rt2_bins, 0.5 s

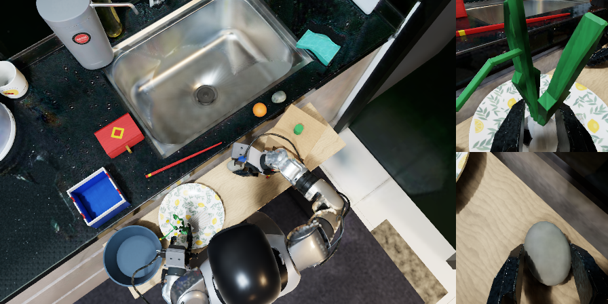R 304 -87 -89, 33 65 -68, 89 -46 -1, 41. L 163 120 -16, 90 -43 -13, -43 -90 -1, 25. Camera 4 45 1070, 29 -10 -95, -33 -95 0

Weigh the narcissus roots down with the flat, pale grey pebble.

0 93 167 152 126 128 162 255 128 128 128 128 128 128 255
